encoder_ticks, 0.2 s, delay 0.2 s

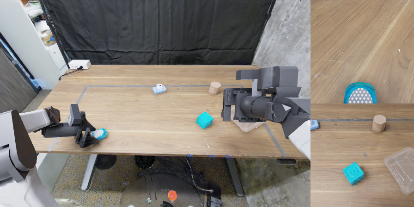R joints 0 73 71 -41 0 0, 339 -252 222, 74 -1 -67, 0 -100 1, 73. L joints 28 115 73 -46 57 85, 373 310 30, 41 -73 -54, -86 -51 4, 74. Camera 12 11 625, 69 2 -72, 2 -100 -1
2045,2873,2859,1586,2049,2045,73,2361,3352,2881,1527,2698,3010,74

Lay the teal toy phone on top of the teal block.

2045,2873,2859,1586,2049,2045,73,2347,3354,2855,1585,2692,2979,74
